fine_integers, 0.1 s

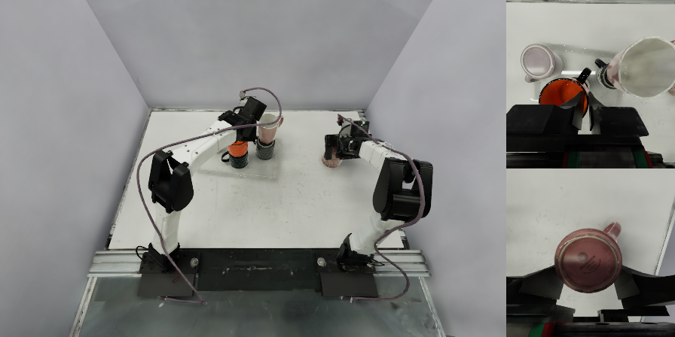R 426 -349 71, 60 4 -80, 7 -100 0, 84. L 450 38 171, 68 1 -73, 0 -100 -1, 7. Camera -112 12 858, 51 0 -86, 0 -100 0
42588,-34906,7088,-29573,-1115,-9900,8440,45021,3822,17051,-29113,88,-11521,741

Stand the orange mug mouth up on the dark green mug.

42507,-34856,7035,-29584,-1111,-9837,8440,45173,3834,17031,-29104,67,-11600,0
